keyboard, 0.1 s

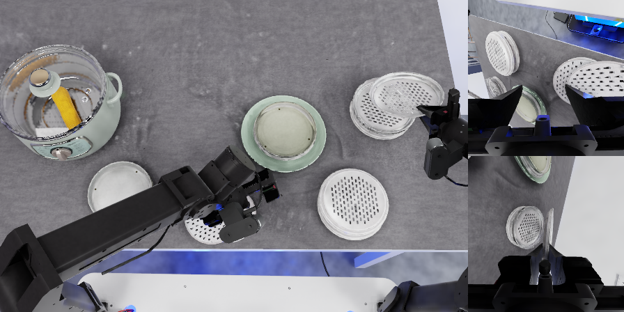R 379 747 399, -35 52 78, -21 -86 47, 9. L 23 804 223, 48 87 14, -83 50 -25, 87. Camera 884, -2 93 37, 100 2 0

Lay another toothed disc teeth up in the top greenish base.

R> a5 r3 s1 k4 e5 j7 x9 L> a30 r5 s9 i1 l5
